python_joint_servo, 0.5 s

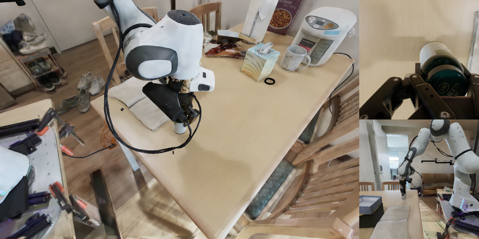R joints -3 26 -5 -126 8 152 -26, 548 -86 97, 1 2 -100, -20 98 2, 51. Camera 347 -418 586, 31 53 -78, 87 -50 1
arm.servo_j([-0.061, 0.462, -0.093, -2.192, 0.138, 2.657, -0.446])
arm.gripper.move(0.051)

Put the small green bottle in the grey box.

arm.servo_j([0.080, 0.239, -0.094, -2.063, 0.036, 2.305, -0.210])
arm.gripper.move(0.010)
